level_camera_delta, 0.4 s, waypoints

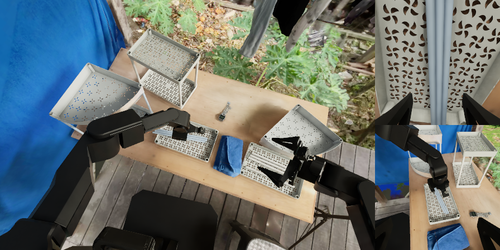R 239 627 129, -78 40 48, 53 0 85, 99. L -43 961 304, -9 100 2, -16 1 -99, 57. Camera 1026, -1 94 34, 100 1 0

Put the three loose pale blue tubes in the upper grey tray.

R500500500500500500501 L494536501500500500499
